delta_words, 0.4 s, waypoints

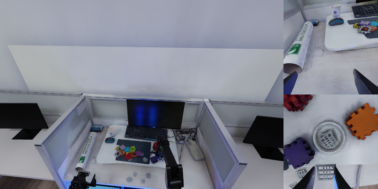R 160 1003 679, 4 98 20, 97 0 -23, 30. L -391 1003 552, 7 27 96, 99 7 -9, 87. Camera 1121, 0 50 86, 100 0 0

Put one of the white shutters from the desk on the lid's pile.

R right 16 down 4 away 36 tipnear 1 ccw 6 close 11 L right 0
